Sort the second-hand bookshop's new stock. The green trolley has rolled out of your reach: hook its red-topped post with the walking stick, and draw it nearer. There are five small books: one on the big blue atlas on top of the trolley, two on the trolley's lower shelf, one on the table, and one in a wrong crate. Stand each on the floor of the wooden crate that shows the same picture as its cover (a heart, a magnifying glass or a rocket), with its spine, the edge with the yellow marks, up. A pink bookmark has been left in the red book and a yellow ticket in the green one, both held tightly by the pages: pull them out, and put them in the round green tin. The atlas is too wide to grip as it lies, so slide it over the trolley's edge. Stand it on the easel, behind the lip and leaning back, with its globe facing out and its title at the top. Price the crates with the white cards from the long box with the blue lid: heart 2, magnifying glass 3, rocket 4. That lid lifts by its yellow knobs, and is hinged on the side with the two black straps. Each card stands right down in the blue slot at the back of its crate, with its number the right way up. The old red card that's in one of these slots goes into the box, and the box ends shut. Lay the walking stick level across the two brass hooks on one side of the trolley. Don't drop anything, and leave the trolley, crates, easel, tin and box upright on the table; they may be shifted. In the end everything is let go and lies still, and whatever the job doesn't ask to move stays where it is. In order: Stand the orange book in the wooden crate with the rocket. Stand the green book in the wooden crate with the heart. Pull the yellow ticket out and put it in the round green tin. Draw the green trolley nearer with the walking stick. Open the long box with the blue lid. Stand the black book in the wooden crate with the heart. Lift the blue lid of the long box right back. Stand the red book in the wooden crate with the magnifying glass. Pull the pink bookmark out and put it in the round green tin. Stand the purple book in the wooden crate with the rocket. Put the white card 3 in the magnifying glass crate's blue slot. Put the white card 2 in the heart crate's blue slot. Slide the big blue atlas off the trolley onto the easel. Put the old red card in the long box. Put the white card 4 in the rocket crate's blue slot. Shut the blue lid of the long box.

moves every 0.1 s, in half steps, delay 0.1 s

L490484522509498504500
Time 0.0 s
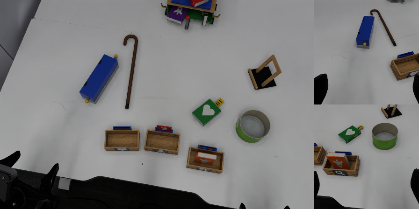C567 R562676258498551586600509496099 L425676285524552582596501471100

L478466543516496507500
L481444581527498513492
L487430606534500516492
L509434604534508516493
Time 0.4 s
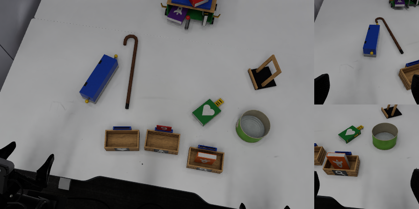C567 R562676258498551586600509496099 L422671293521546586596508472094

L529446588529512513500
L543462575523516512495
L551472568519520513500
L560480560517522513495
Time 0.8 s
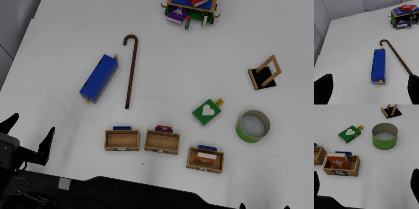C567 R562676258498551586600509496099 L426662307524534591593520468086

L567484554515526513500
L578490546512528512500
L585496539512530510500
L586494533512530508494
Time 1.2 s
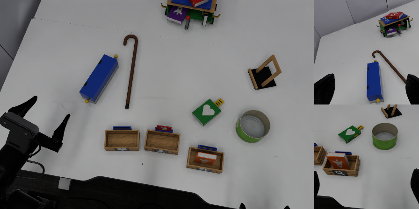C567 R562676258498551586600509496099 L437660315535530589585529457083

L586494526511530506494
L588500522507530505494
L589500518505530503500
L590504514504530501495
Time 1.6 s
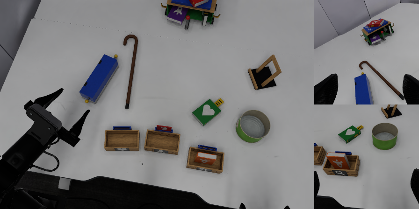C567 R562676258498551586600509496099 L450662320548529583575536445075

L590506512502530502500
L591508507502532502495
L591510505502532502500
L589516499500532502500
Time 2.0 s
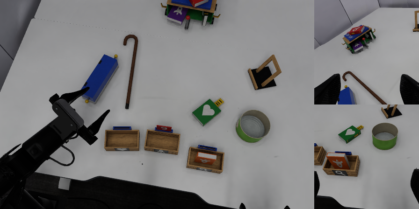C567 R562676258498551586600509496099 L464664321559530574565537433068

L587520496496532501500
L586524492494532499494
L586526490494534499494
L585530486492534500494
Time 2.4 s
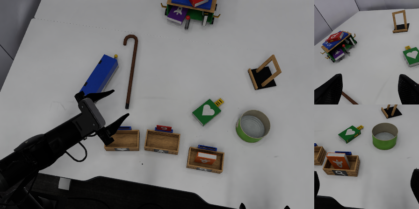C567 R562676258498551586600509496099 L477670321570534563551538423063

L584530482492532500500
L581536479490530500495
L579538477490530500500
L575542478488530500500
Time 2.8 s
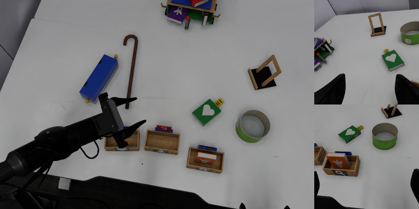C567 R562676258498551586600509496099 L489677319579538548537534413056

L575542476488530500500
L572546472486528499494
L569548469486528499494
L565550467484528499494
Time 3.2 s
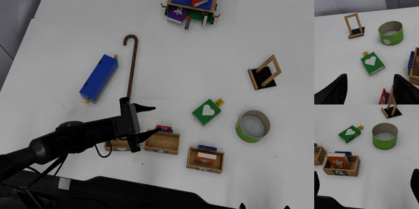C567 R562676258498551586600509496099 L500685315584543533522528407051

L563550468484528499500
L560554464482528499495
L558556463482526499500
L554558461482526501500
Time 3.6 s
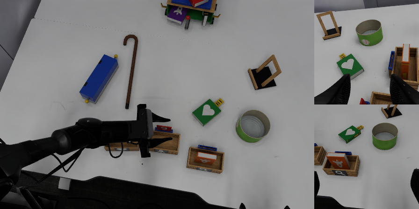C567 R562676258498551586600509496099 L509695310587546516508520402045

L550558462482526501500
L546556463482524499494
L538548466482520499494
L533540469484516499500
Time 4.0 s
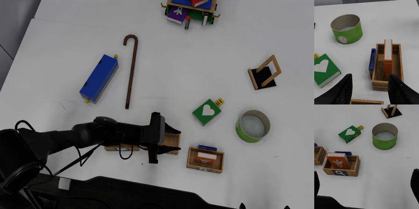C567 R562676258498551586600509496099 L516705305588548501495510401040

L523522479489510498500
L519518482492510500500
L517518483492508500500
L515518483492508500500
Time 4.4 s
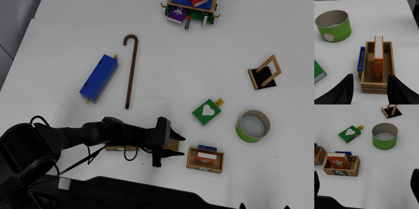C567 R562676258498551586600509496099 L519710302587549493489505401038

L513518483492508500500
L513514485493508497500
L513514485493508497500
L513514485494506499500
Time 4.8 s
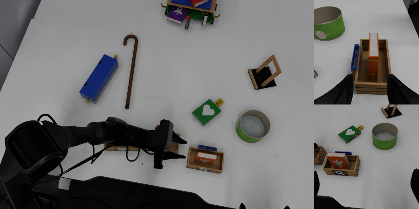C567 R562676258498551586600509496099 L521713300586549489486502401038

L513512485494506499500
L510506490496506499500
L509502492496504499500
L507500493
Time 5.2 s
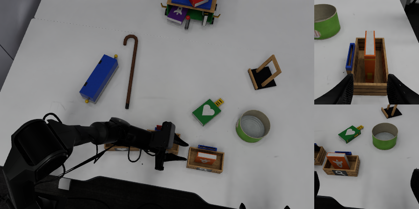C567 R562676258498551586600509496099 L522715299586549486484500401038

L505500495
L505500495
L505500495
L505500495
L503500495
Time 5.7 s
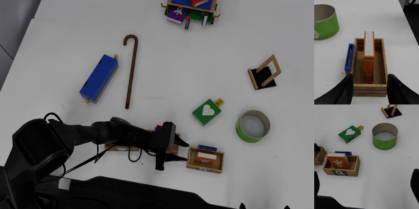C567 R562676258498551586600509496099 L522715299586549485483499401038

hold
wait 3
L502500502
L504502501
L509502502
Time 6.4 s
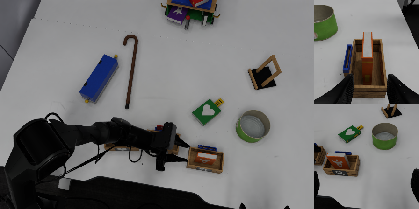C567 R562676258498551586600509496099 L522715298586548484483499402038

L511502504500498498500
L509502504
L509502504
L515506503
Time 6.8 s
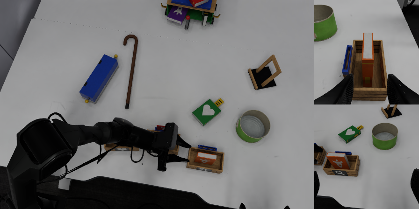C567 R562676258498551586600509496099 L524716298586548484483498402038

L523510502
L529514501
L527514503
L523512504
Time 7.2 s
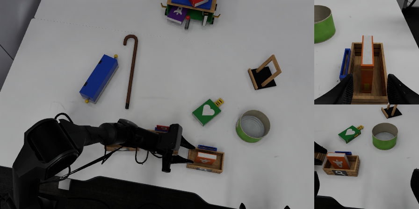C567 R562676258498551586600509496099 L528717297587547483482497402038

L520512506
L514510508504496501500
L513510506
L513510506
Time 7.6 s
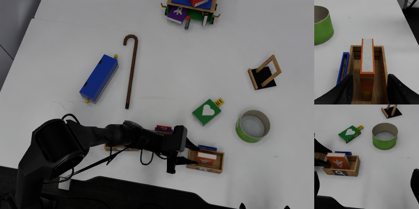C567 R562676258498551586600509496099 L531719297587547483482497402038

L513512506
L509510506
L506506509
L502504510
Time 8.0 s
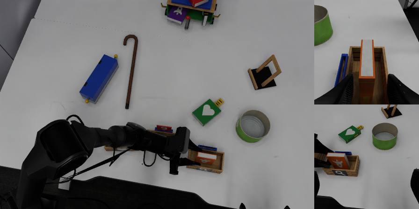C567 R562676258498551586600509496099 L533720296587547484483498402038

L500502508
L500504508
L500504508502496502462
L499502506502498502462
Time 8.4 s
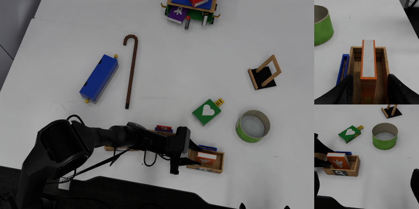C567 R562676258498551586600509496099 L533720297587547484483498401030

L499502504502498502478
L498502502500500502485
L498502502500500502485
L498502502500500502485
hold
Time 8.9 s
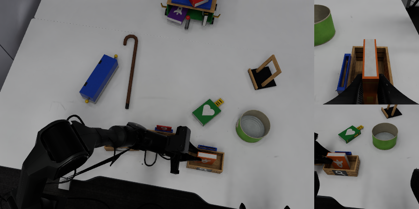C567 R562676258498551586600509496099 L533720297587547485484499401016

hold
hold
hold
R507480513495506505500 L498478500
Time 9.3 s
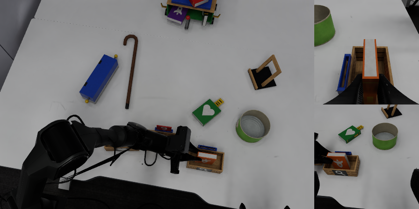C567 R562676258498551586600509496099 L533720297587548485483499401016

R515460526490510510500 L500456500
R522438553481518516500 L500428500
R531424576477526521500 L504404497
R527434589477526519500 L506418497500500492490
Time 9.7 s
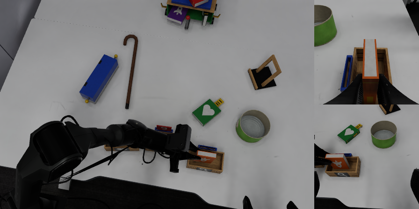C567 R564671263500558581598515490099 L532716298585551486484499401016

R523452589481524516500 L505444495499500494490
R515470589482520512500 L504466499497498494490
R513478589483522509500 L503472504495494497490
R509484590485522509500 L502468510495488495490
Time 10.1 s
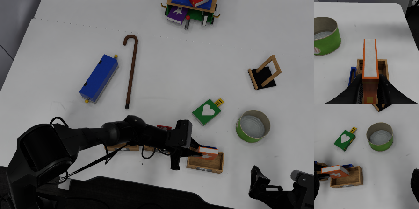C567 R567664275502568574595522477099 L532709299586550487485499401016

R507486590485522507500 L499466518493484495490
R501498589485520507495 L497464525491478494490
R497508590487520505495 L491466528487472494490
R494520589487518505500 L486466531485468495490
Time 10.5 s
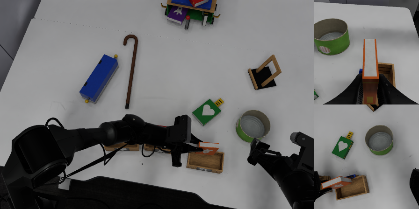C567 R567663290507576564589524462096 L532706302587549494495497400016

R492524587486518503500 L484468534483468495490
R490528585488516502500 L482470534483468495490
R485532582488516502500 L480470532483468495490
R484538578488516500500 L477470531483468495490
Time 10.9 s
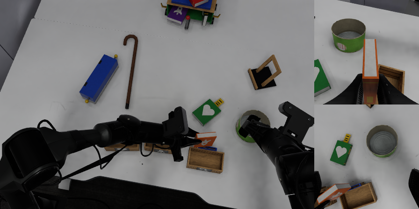C567 R565668304511583555584522451095 L530702307587549506512490401016

R482542577490516500500 L475472531483468495490
R481548573489516498500 L473472530483470495490
R479550571491516498500 L471474530482470493490
R478552567491514498495 L471474528482470493490
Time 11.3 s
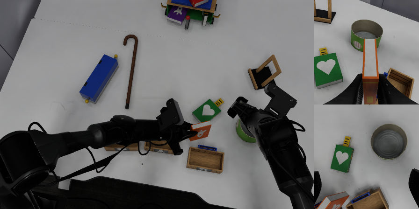C567 R562675314514587548580518443095 L527699312585550516527484405016

R477556563493514497495 L470474526482470493490
R477560559493512495500 L468476524482470493490
R474562558493512495500 L468476522482470493490
R474562556493512495500 L465478521480470494490
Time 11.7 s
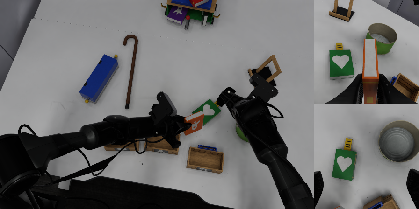C567 R558686325519590540574513435090 L522696318582551527543476413016

R474564554495512495500 L465478521480470494490
R475566550495512495500 L465480519480470494490
R474570546497510494500 L465482517482470493490
R475570541497510493500 L462484515482472493490
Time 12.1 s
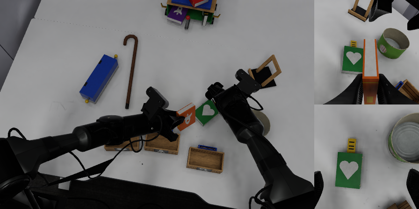C567 R553698332524591534570508429090 L516694321577553535557468424016

R473572540497510493500 L462486513480472494490
R474572537497510493500 L461486511480472492490
R474574537497508494500 L463488509480472492490
R476574533499508494495 L457490508478468492490
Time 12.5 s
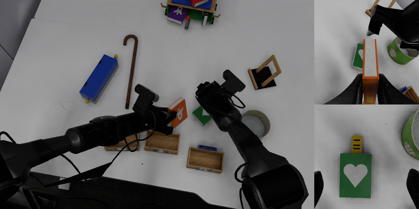C567 R548710338529591529566504425090 L510693324571556542568460438016

R477572529499508492495 L449490508474464491490
R486546521501504494500 L444492506470460489490
R494522513 L443494503468460490490
R501504508 L445498498466460490490
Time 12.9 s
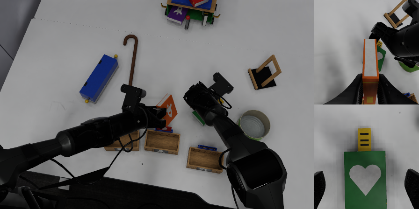C567 R545721341532591527563501422086 L502692325563560548577451459016

R501498508 L448500494466462490490
R501498506 L451504489466464490490
R501498506 L453506487468464490490
R501500504 L456508484467464488490
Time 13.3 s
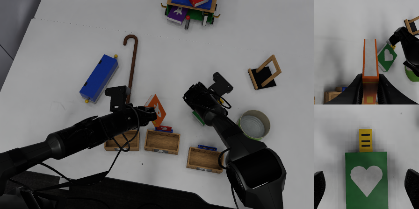C567 R545721342532591527563501422086 L494693325554568549582444488016

L460508481465464488490
L463510478463464487490
L467510476463466487490
L472512473463466487490
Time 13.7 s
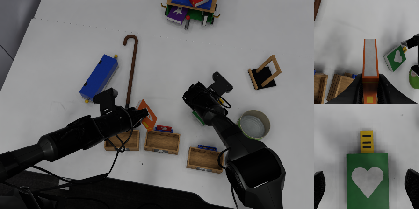C567 R545721342533590528563501422086 L488695322548574547580441512016

L478512472463466487490
L484512470461466487490
L488512470461466487490
L494510471461466487490
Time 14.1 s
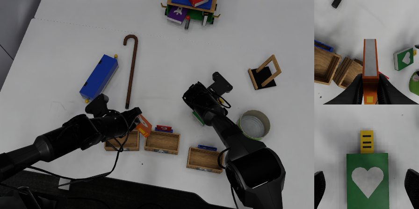C567 R545721342533590528563501422086 L483698317543582537571444542016

L501506473463468487490
L510504478463468485490
L516504479461468485490
L523508479459468487490
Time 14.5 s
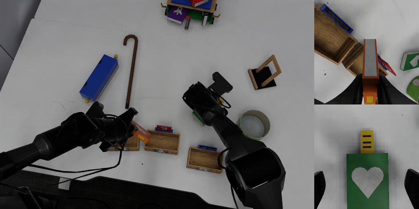C567 R545721342533590528563501422086 L482700312541587526559453566016

L525512481459468487490
L532514486459468489490
L534516487459468489490
L541516492459466489490
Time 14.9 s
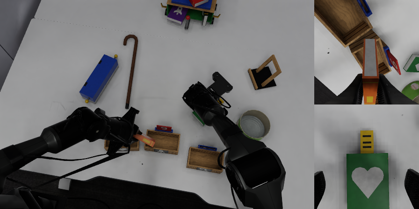C567 R545721342533590528563501422086 L486703309542590513544468584016

L544518496459466487490
L545518500465470488490
L542516504470474491490
L536514505476478492490
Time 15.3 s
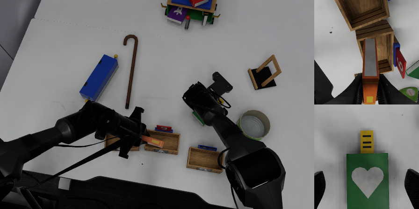C567 R545721342533590528563501422086 L492706307544590501528485595016

L528510507480482494490
L523510506485486495490
L522508506487488496490
L520508506489488496490
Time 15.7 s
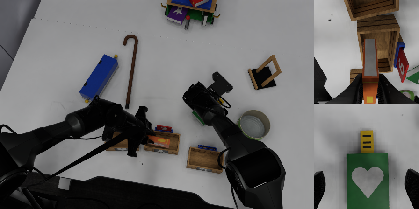C567 R545721342533590528563501422086 L495708308546589496520494598016

L520506506489488496490
L518506507491488496490
L513502506493492495490
L509500504495494497490
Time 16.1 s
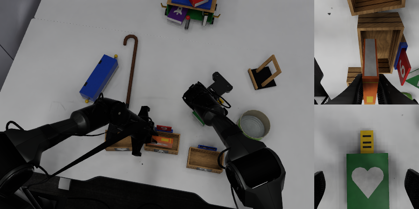C567 R545721342533590528563501422086 L498710308546588493515500599016

L507498505
L505498505
L505498505
L505498505
L505498503
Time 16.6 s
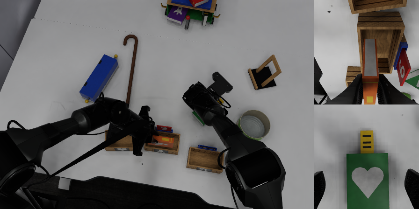C567 R545721342533590528563501422086 L498710309547588493514501599016

L502498502
hold
hold
hold
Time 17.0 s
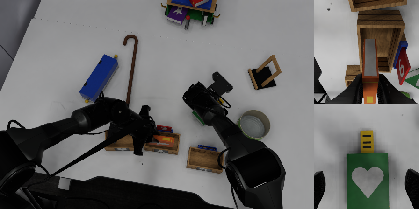C567 R545721342533590528563501422086 L499710309548588493513501599016

R502504502 L502504502
R504508501 L505510503502500500490
R506514501498502500500 L504524501
R510516500 L504534501504502501490
R511520502 L502544500
R511522504 L497550496
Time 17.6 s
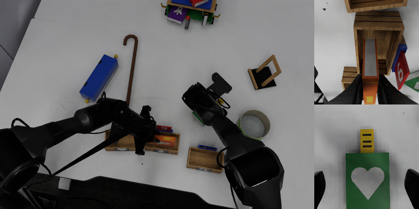C567 R545723342533590527563501423086 L500713310548588494511501599016

R518530507 L497542493
R522534506 L496532491
R522532506 L496522491
R519530503 L496518491
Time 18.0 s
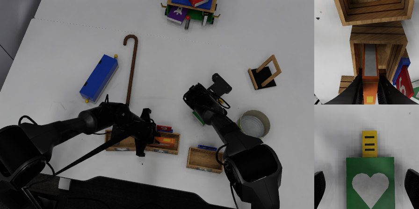C567 R546727344532590528563501423086 L500718310548588494511501599016

R516522499 L496514491
R514520497 L496514491
R516520497 L496516491
R518522499 L496518491
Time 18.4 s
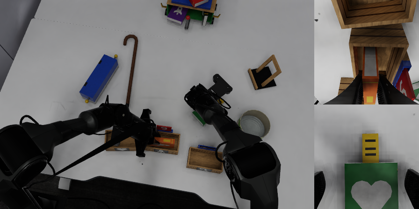C567 R547730345532590528563502423086 L500720310548588494511500599016

R518524499 L496518489
R516518497 L496514489
R511512496 L496512489
R509508494 L496512491
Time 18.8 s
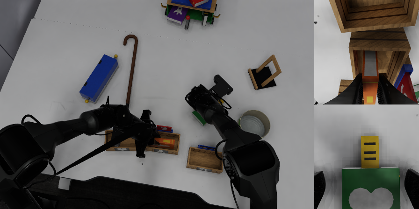C567 R548732346532590528563501423086 L500721310548588494511501599016

R509508494 L496510491
R509506494 L496510489
R509506494496502499460 L496508489
R509506494498502498460 L497506493
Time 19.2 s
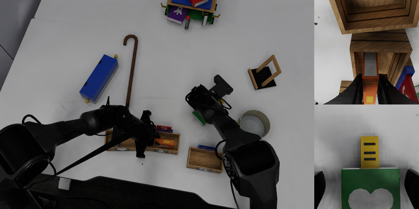C567 R548732346532590528563501423078 L499722309548588494512500599016

R507504495498502500460 L497504496
R504502497498500500460
R504502497498500500460
R503502495498502500460
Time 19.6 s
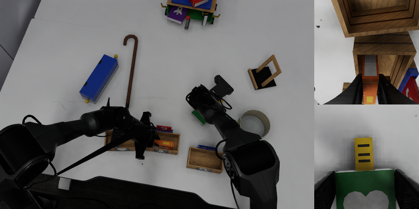C567 R549733345533590528563501422060 L499722309547588494513500599016

R504502497 L500500500502500500514
R504502497 L500500500502500500505
R502502498
hold
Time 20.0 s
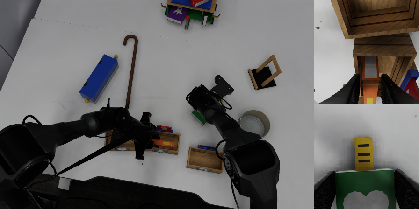C567 R549733346533590528563501422060 L499722309547588494513500599022

hold
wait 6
L500482500
L498464500
L498450500
